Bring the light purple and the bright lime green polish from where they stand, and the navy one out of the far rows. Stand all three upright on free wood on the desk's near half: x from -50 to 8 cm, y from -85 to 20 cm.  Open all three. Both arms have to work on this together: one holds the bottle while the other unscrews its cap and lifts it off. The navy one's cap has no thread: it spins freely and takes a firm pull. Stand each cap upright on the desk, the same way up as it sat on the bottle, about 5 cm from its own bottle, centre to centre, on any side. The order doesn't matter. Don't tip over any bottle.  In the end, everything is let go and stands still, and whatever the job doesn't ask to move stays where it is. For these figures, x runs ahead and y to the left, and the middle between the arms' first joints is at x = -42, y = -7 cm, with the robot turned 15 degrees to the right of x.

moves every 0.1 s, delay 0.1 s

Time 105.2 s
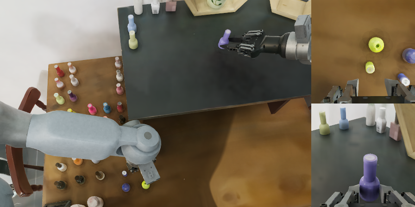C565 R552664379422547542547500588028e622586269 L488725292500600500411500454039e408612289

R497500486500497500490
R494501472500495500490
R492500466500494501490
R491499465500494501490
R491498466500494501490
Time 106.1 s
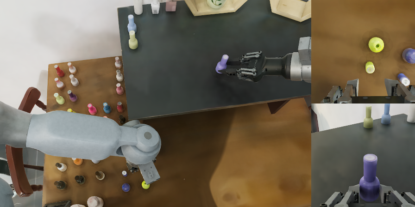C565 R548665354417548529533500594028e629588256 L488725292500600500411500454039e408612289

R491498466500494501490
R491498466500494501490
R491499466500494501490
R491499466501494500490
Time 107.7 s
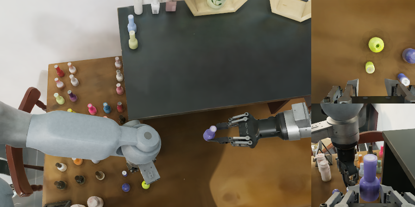C565 R535674300412548501501500600029e633586234 L488725292500600500411500454039e408611289

R486529487
R487530489 L502499497500508500500
R487530489500501501490 L504499494500516500500
R487530490 L504499493500519500500
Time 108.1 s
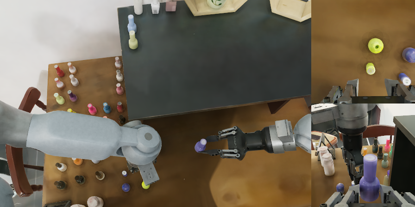C565 R531685296412548502502499600029e636593237 L489725291501600500408501461039e409611289

R487530490 L503499493500519500500
R487531490499501500490 L503499493500518500500
R487531491 L504500493500518500500
R487530490499502501490 L504500493500519500500
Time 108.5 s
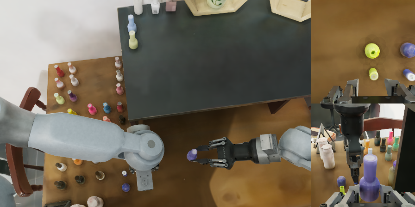C565 R526699291412548502502499600029e639606240 L491724288501600500400501492039e411609290

R487530491 L504499493500519500500e502504502
R488531490 L504499494500518500500e501506502
R488531492 L505499493500518500500
R488531493 L505499494500518500500
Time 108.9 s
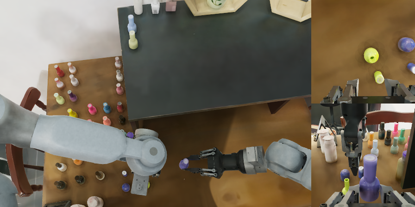C565 R521712287412548503503499600029e641620239 L493724286500600499402500519039e413609291

R488531492499502501490 L506499493500519500500
R488531492 L507500495500519500500e503508503
R489533492499502500490 L507500494500519500500e502511503
R489532493 L509500495500518499500
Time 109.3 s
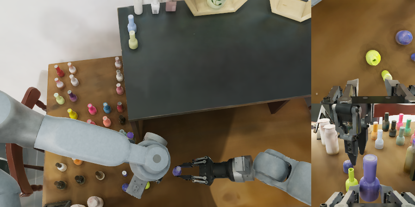C565 R516725284412547504505499600029e641636237 L497724283500600499411500546039e416609292

R489532491 L511500496500518500500
R489532492499502501490 L514501497500518500500
R489531493e491535486 L515502500500517499500e509514505
R494520496e493523489 L510501501500510500500e502515503
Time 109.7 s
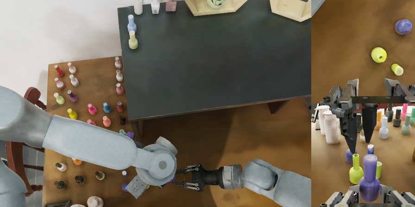C565 R511737280412547505506500600029e638649234 L502725281500600499427500569039e419611293

R496516500 L511502501500508500500
R497517502 L514502503500510499500
R496518500 L513502503500509499500
R497515500 L511501503500507500500
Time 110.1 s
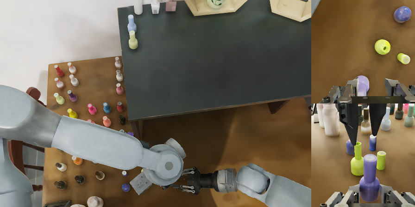C565 R510744280412547506507500600029e636657232 L506726282500600499437500578039e422615295

R499509500 L511501502500507500500
R500505501 L510501503500506499500
R500504501 L508501503500505499500
R500504500 L508501502500504500500
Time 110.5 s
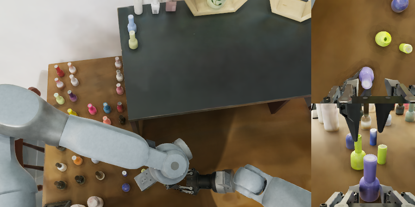C565 R509747280412547506507501600029e634660231 L510726282500600499445500583039e425616296

R500503500 L508501501500504500500
R501503500 L508501502500505499500
R500503500 L507501502500505499500e509493501
R500502500 L505500501e508491501
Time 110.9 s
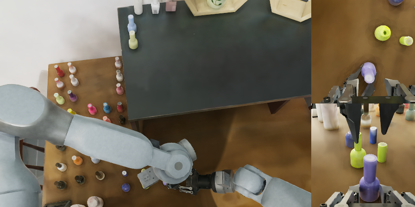C565 R509748280412547506507500600029e634661231 L513727282501600499451502587039e427616296

L501500503
R501502500 L500501503
R501502500 L500500502
L500500502
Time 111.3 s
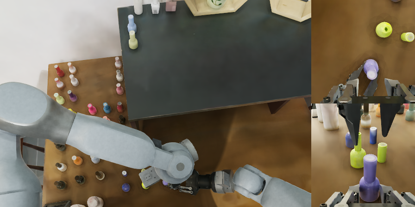C565 R509748280412546506507500600029e634661231 L513726282500600499451501587039e429616296

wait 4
L498513501500500500495
L496525501500500500495
L495529497
L498526498e505513501
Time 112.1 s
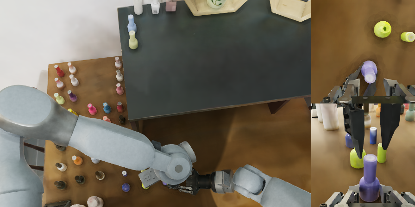C565 R509748280412546506507500600029e634661231 L512734283500600500452500588035e429620297

L499515499500499500465e506504501
L500505500500500501465
L501500499500500500477
L500499501500500500485
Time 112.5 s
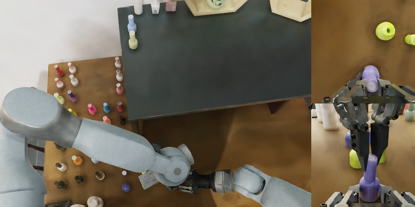C565 R509748280412546506507500600029e634661231 L512738282500600499451501587016e430622297

L500499500500500500485
L501500500500500500485
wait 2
L500500500500476500490
L500500500500452500490
L500500501501446500490e489531497
L500500501501446500490e486540496
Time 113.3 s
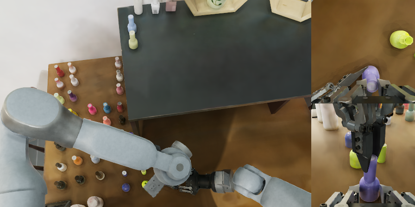C565 R509748280412546506507500600029e634661231 L511738283500600500413500549016e429626297

L499500501499444500490
L499500501499444500490
L499499502500460500490
L498499502500476500490
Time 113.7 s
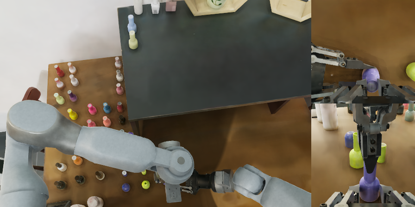C565 R509748280412546506507500600029e634661231 L510738283501600500403501477016e426637295

L498499502500480501490e499499500
L497498502500480501490e500497501
L497493502500489501490
L497489502500497500490
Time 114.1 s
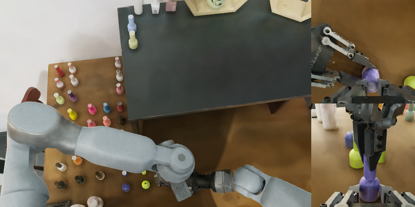C565 R509748280412546506507500600029e634661231 L510736283501600499411501455016e426636295

L497478502
L498469501e499470503
L498479502e501475503
L498494502
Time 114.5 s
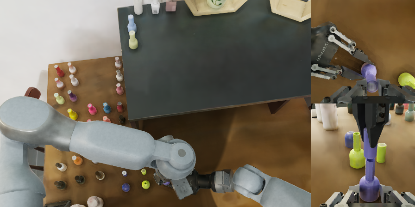C565 R509748280412546506507500600029e634661231 L509727284501600500411501454016e425631296

L500501498
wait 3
R500500499500501500518 L498500512
R500500499500501500518 L496500525
R500500500500500500515 L495507532
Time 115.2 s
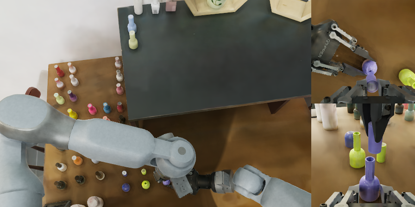C565 R510750279412548506507501600040e634661231 L509727287501600499411501455016e425629296

R497494504502500501505 L496513530e499493500
R501492503 L497523517e504499501
R505490501 L497528510
R509491501 L499532501
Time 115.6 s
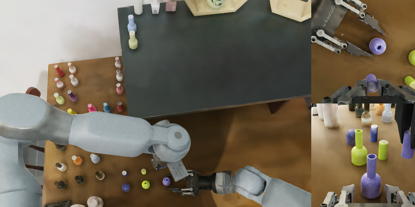C565 R511748279412547506507500600044e635659231 L507735295501600500411501454016e424629295

R509492500 L499533500
R509492500 L499523500
R509492500 L499514500
R509491500 L501507501e499511498
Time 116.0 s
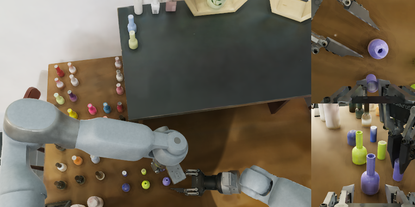C565 R515745279412547506507500600044e637653232 L507745295501600500411501454016e425635295

R509491500 L500505500e499512498
R508490500 L500502499
R508488500 L499500502
R508485500 L499500502500499500516
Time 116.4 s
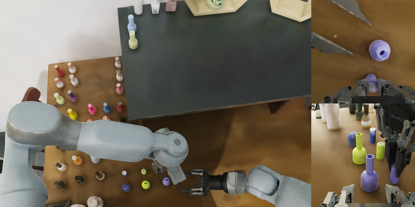C565 R519742279412547506507500600044e639647233 L507746294501600500411501454016e425637295

R507483500 L499500502500499500516
R506481500 L500500501500500500513
R505480500
R505482500 L500485500
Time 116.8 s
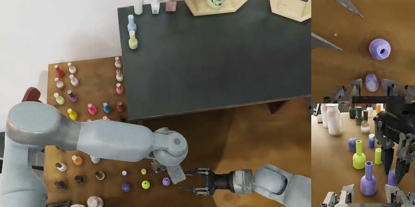C565 R522735279412547506507500600044e641638235 L507746295501600500411501454031e425636295

R504484499 L500471500
R503487499 L502467502
R502489500 L501474500501500500509
R501491500 L500479499500500500509
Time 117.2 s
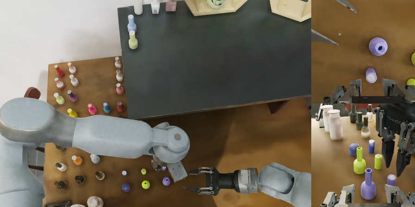C565 R524731279412547506507500600044e641631237 L507737295501600500411500454032e424632295

R500492500 L500482499500501500506
R500493500 L500486501
R500494501 L501488499
R500496501 L500490499e502484501
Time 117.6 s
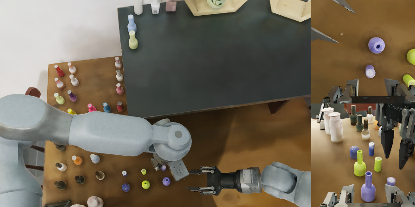C565 R525728278412548506507500600044e641627238 L507729295500600500411500454039e423628295

R499496501 L500492500e502482501
R499496501 L499494501
R499495500 L500495499
R499496500 L501494499
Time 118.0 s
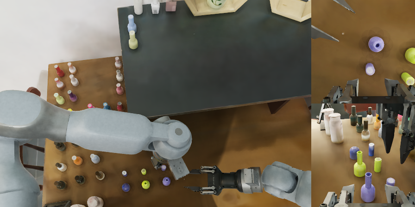C565 R525728278412548506507500600044e641626239 L507727295501600500411500454039e423623296

R499496500 L501494499
R499497501 L501496499e503489500
R499498501 L500498498e503490500
R499498500 L500500500
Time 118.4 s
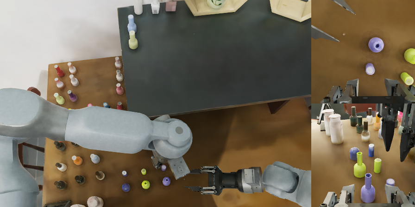C565 R525727278412548506507500600044e641625239 L507725295501600500411501454039e424621296

R499498500 L500501498
hold
hold
hold
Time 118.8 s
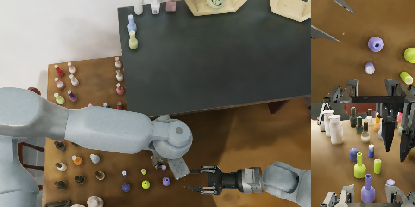C565 R525727278412547506507500600044e641624239 L507725295501600500411500454039e424620296

hold
hold
hold
hold
